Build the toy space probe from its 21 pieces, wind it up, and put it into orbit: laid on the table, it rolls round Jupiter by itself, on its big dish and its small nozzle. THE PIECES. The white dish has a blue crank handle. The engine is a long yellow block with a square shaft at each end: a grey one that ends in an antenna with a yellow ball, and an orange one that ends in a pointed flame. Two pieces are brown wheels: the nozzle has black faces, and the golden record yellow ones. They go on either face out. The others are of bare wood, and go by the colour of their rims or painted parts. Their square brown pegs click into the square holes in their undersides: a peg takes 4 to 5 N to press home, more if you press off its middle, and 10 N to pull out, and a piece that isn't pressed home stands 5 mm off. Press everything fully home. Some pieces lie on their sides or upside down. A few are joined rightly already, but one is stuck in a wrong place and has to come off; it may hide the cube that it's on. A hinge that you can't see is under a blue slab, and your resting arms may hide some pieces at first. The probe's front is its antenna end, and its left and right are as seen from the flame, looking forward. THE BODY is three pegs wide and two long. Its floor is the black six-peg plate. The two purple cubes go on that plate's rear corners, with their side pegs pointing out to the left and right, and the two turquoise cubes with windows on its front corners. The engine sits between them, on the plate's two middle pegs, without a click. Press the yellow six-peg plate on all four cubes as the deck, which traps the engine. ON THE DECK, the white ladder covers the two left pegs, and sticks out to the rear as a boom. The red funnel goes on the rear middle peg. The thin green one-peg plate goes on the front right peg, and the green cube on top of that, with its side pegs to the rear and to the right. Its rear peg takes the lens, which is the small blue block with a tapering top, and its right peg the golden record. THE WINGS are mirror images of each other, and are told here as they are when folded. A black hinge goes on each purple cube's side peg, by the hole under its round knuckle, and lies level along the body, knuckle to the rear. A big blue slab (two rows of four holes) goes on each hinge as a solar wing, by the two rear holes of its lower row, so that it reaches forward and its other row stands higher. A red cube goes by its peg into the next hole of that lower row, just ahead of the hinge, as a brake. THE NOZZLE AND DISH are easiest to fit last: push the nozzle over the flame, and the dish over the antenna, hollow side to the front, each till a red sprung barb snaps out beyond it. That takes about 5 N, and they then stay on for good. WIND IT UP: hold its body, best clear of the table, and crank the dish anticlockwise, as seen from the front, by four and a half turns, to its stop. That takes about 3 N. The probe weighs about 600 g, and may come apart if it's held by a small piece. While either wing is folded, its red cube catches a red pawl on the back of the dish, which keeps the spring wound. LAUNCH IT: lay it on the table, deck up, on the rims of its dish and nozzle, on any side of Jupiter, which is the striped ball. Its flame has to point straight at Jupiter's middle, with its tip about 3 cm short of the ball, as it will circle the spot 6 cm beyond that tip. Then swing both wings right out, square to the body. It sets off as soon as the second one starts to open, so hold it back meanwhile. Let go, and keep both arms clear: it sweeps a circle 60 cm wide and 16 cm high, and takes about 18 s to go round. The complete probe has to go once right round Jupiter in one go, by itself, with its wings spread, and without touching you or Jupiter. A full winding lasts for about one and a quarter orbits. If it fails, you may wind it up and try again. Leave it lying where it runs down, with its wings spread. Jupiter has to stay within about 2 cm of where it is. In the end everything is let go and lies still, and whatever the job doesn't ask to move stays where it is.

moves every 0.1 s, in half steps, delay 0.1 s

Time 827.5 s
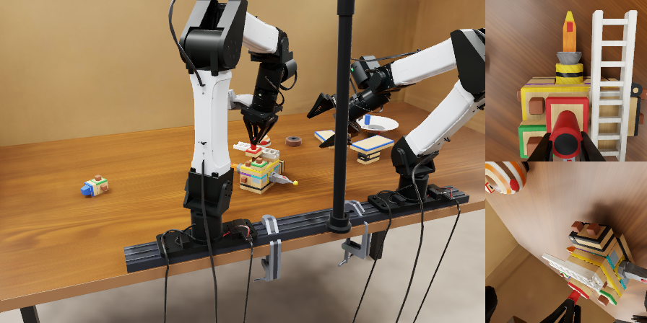C524 R549597523423561520527559424096 L508598506482597515555498584018

L502496506502502503490
L501500509501502504490
L503500508
L503498508
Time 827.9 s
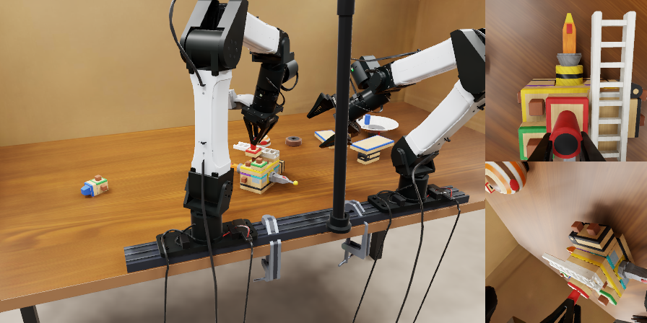C524 R549597523423561520527559424096 L508599506480597515555499583018

L503490505503500498490
L502484503504500495490
L502484503504500495490
L504484502504500495490
L504484502504500495490
L504484502505500497490
L504484502504500495490
L502484503504500495490
L504484502504500495490
L504484502505500497490
L502484503505500497490
L502484503504500495490
L504484502504500495490
L504484502504500495490
L502484503505500497490
L504484502504500495490
L505484504
L508486504
L508486504504500495490
L509488506
L512488507
L512490507
L510492508502500496490
L510496508
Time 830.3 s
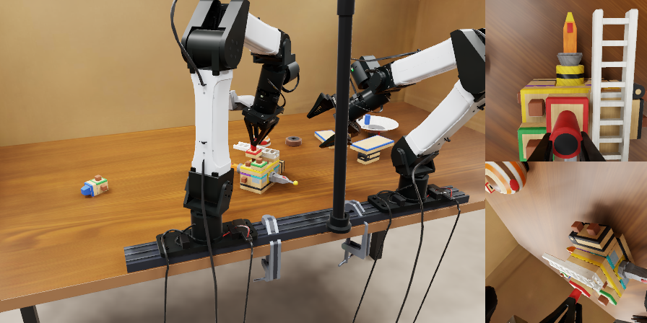C524 R549597523423561520527559424096 L509599506480597515555499583018

L511498509501498497490
L510500508
L509502506498500497490
L509500506
L509500506
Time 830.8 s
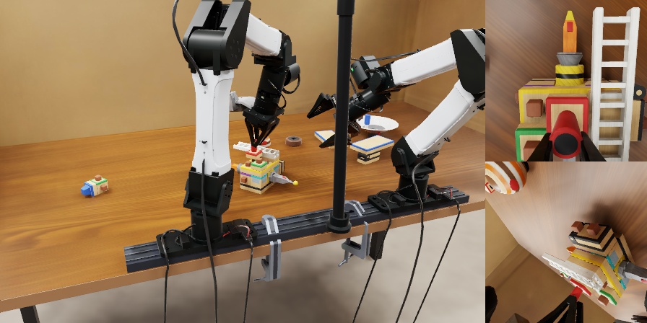C524 R549597523423561520527559424096 L509600506479597514555500584018

L509498506
L509496506
L511496505
L509496506
L508496504
L508496504
L508496504
L508496504
L508496504
L507496503
L504498502
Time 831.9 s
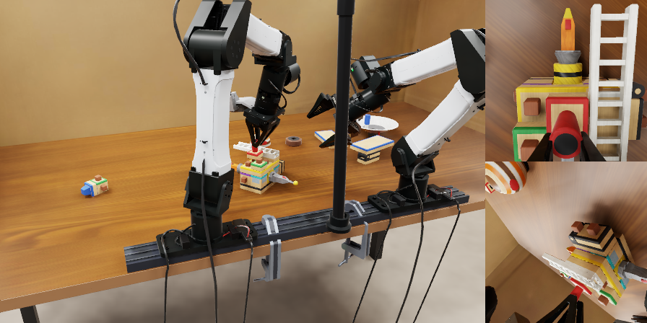C524 R549597523423561520527559424096 L509600507480597513555500584018

hold
hold
hold
L498494504503500501490
L495488506506498501490
L492488503504498502490
L489488502503498505490
L490488507505498504490
L491488511507498503490
L487490509505498504490
L483494504503498508490
L486494505502498506490
L487496506503498505490
L493498504502500503490
L499500498498500501490
L501502497
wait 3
